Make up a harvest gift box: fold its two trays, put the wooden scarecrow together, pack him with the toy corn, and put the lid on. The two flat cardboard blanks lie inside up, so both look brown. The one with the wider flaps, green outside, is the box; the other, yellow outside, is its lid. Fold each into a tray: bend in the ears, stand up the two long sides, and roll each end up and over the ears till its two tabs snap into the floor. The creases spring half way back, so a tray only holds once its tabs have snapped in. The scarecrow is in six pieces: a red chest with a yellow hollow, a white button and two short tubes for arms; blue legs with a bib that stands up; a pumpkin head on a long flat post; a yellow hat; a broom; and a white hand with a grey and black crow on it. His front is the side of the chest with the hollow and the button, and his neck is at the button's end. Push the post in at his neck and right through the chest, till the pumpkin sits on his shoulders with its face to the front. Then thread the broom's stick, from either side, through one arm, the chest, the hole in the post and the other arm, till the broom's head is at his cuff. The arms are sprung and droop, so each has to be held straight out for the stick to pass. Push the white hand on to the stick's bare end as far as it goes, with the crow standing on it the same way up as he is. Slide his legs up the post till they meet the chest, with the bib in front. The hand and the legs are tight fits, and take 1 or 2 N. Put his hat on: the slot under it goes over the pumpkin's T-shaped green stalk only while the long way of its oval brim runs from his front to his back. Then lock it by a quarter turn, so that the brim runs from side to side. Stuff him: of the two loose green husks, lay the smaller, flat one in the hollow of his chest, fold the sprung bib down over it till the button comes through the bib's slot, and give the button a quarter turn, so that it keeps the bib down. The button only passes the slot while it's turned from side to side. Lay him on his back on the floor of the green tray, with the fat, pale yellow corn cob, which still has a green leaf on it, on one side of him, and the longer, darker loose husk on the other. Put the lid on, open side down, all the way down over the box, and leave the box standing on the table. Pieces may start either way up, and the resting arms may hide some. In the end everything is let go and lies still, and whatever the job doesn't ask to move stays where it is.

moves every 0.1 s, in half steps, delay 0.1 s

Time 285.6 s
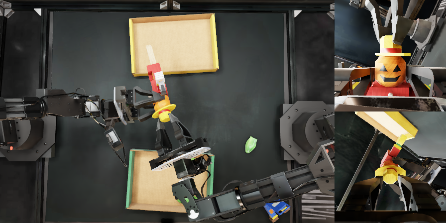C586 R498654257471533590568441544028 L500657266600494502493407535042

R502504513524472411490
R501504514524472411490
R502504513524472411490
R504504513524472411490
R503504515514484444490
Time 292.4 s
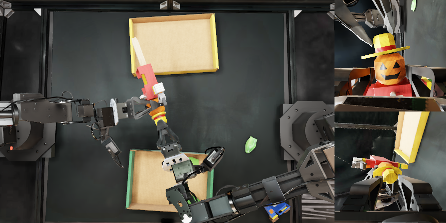C586 R496657253473536590487407533033 L493667265593537507537408487043

R504480521501504504515 L475554479529520544490
R504488523 L487524479527520533490
R506490509 L500500480523520520490
R509490497 L508488479516516511490
R509490485 L512482480511514506490
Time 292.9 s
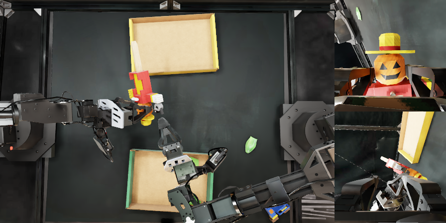C586 R497653254474534590489406533048 L486680264579561507560426470043

R506492479 L514480480510512502490
R504492476 L513478482508512499490
R504494480 L513480482508512501490
R504494480 L514480480508512501490
R502492480 L516480480508512501490
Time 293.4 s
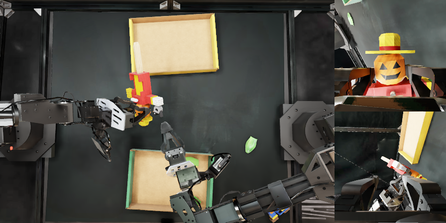C586 R499652250475534591489406532048 L485681264575566507563431465043

R501496484 L515478482507510497490
R500498490 L517478483505508495490
R499502496 L517476483505508495490
R499502496 L517476483503508494490
R499502496 L517476483503508494490
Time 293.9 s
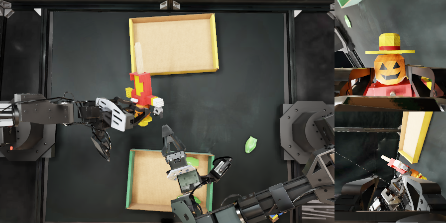C586 R499651249475534590489406532048 L486681263574566507564433462043

R499502496 L515480486503506494490
L507488493
L505494497
L502496498
hold
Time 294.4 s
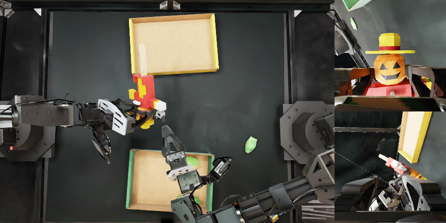C586 R499651249474535590490406533048 L487678262576565506561432459043

hold
hold
R507492473 L494510499506508513490
R514482446 L486520498514514525490
R536494435491500506520 L483526495512516533490
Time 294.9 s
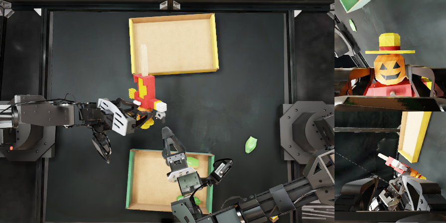C586 R500649245474535590490406534048 L487679261572569505563437454043

R555512441481498515520 L481528495512518533490
R553514465481500515511 L485528495510514526490
R556516469477500516500 L485530495509514528490
R563520467473502517500 L483532495510518532490
R552518473479502515500 L485526495509516528490
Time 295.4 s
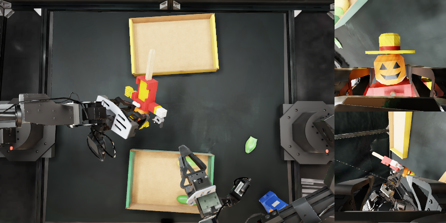C586 R511652234468546583502413549067 L483683260558582504567455441043

R554520469477502514500 L484528497507516528490
R563524468473504515500 L481532495507520532490
R551518475477502512500 L484528497505514527490
R554520471477504512500 L482528497505516529490
R561524468473506515500 L480530496504520533490
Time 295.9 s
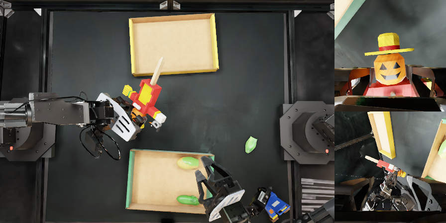C586 R522655226463556574513424564067 L481687260543590503566471431043

R549520476478506510500 L483526495503516527490
R552522473476506508500 L480526496501516529490
R560526470472510511500 L478528496502520533490
R549522474478506508500 L482524497501516527490
R552524469478506508500 L482524497499516528490
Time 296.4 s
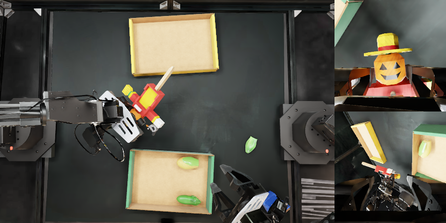C586 R533658218460567562523441578067 L478691259524597500561485422043

R561526468472512509500 L478526496498520532490
R549524476479510506500 L480524498499516528490
R552524473477510504500 L478526500497516530490
R561530468473514505500 L476526498496520534490
R549524476479510504500 L478522500497514528490
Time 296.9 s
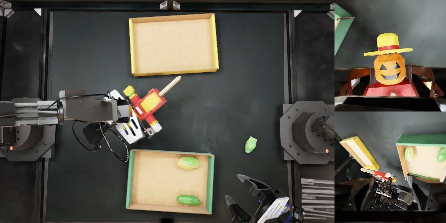C586 R544661211459576551533461586067 L475694257506600497551494414043

R554526471477510502500 L478520500495514528490
R560528470473516501500 L475524502492518533490
R551526475480514500500 L477520502493516529490
R554528471478514498500 L475520502493514529490
R561530468474518497500 L473520501490518533490
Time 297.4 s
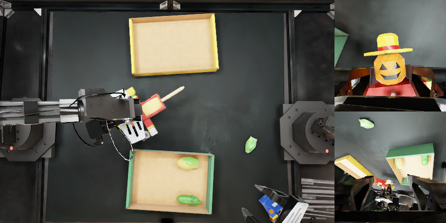C586 R555664204460583539541478589067 L473698257488599494540499409043

R552526473478516498500 L475518502491514529490
R556528471480516496500 L479528504495506519490
R561530468476522496500 L483540505498502510490
R553528475481518495500 L485538505499500508490
R556528471481520493500 L481538503499500508490
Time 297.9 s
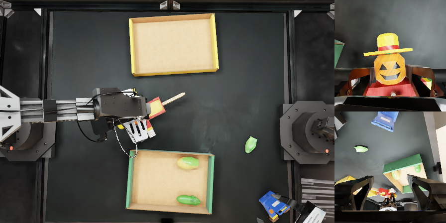C586 R567667196464590526551496586067 L473702256479597492535499406043

R563530468479524490500 L477542502498500510490
R556526473483520491500 L473538503498502510490
R556528471485522491500 L473532503498502510490
R558530470486526489500 L473526503498500510490
R554530473488524490500 L473524503498500510490
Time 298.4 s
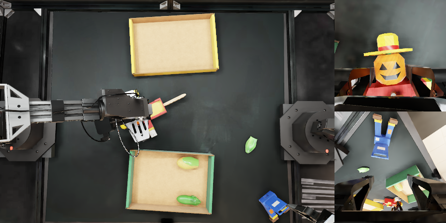C586 R578670188471594517564506576067 L473708256479597492535499406043

R547536478494520489500 L473520503498500510490
R537540484500518490500 L473514503498500510490
R530538489504516491500 L473512503498500510490
R526536492504514491500 L471512503498500510490
R521530494503512492500 L471512503498500510490
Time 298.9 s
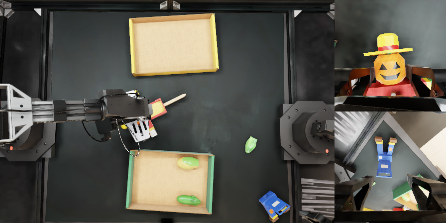C586 R585675184478596515572505569067 L472709256479597491535499406043

R519528493503512494500 L479508502499500508490
R517526495503510494500 L487504502
R515524495503510494500 L492502499
R515524495503510494500 L496502499
R515520495503510494500
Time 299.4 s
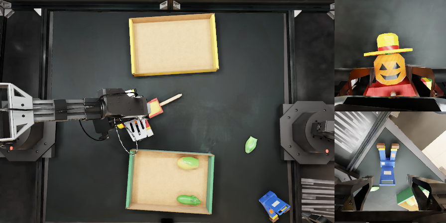C586 R588678182481597516575504566067 L470710257475596491535500406043

R511516496503508496500
R505512497502508498500
R504512499502506498500
R502510498
R502510500
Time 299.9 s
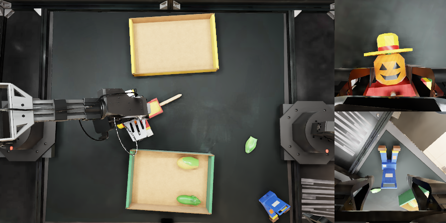C586 R589679182482597517576503565067 L470710257475596491535500406043

R502510500
R502508498
R500506500
hold
hold
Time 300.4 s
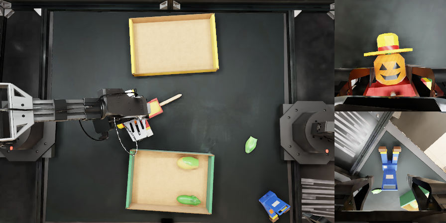C586 R590680182483597518577502564067 L470710257475596491535500406043

hold
R499510504 L500500500500500500514
R497518506 L500500500500500500507
R494546511
R489572518
R486582522
